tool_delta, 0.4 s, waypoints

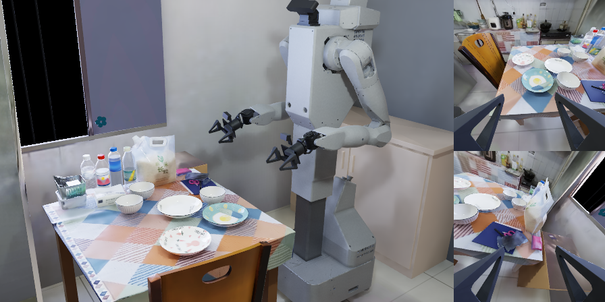R -59 701 2139, -81 37 -46, -57 -31 76, 89. L 203 685 1710, -80 35 -48, -51 1 86, 89. Base. Camera 911, 0 34 94, 100 0 0

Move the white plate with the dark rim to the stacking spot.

R500500500 B519506500
